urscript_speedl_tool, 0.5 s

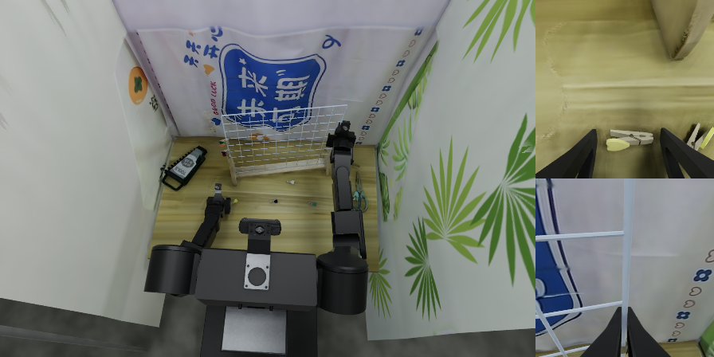R 292 998 765, 11 13 99, 99 -1 -11, 4. L -205 1349 597, 3 75 66, 100 0 -6, 54. Camera 1365, 1 88 47, 100 -1 0

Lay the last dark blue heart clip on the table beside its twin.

speedl(in_tool([0.000, 0.000, 0.000, 0.00, 0.00, 0.00]), a=5) # right
rq_move(255) # right
speedl(in_tool([0.003, 0.003, -0.004, 0.00, 0.01, 0.00]), a=5) # left
rq_move(115) # left
